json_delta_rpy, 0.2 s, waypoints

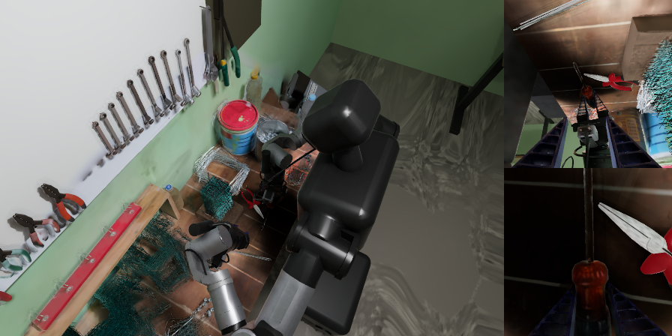R 223 -52 23, -15 32 -94, 98 17 -10, 34. L 242 185 202, -4 -50 -87, 100 -8 0, 42. Camera 41 475 1211, 25 -46 -85, -88 -48 0

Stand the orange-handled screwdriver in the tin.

{"right": {"position": {"x": 7.6, "y": -4.3, "z": 35.0}, "rotation": {"roll": 0.5, "pitch": -1.0, "yaw": -0.5}, "grip": 0.10}, "left": {"position": {"x": -0.3, "y": 0.1, "z": -0.1}, "grip": 0.40}}
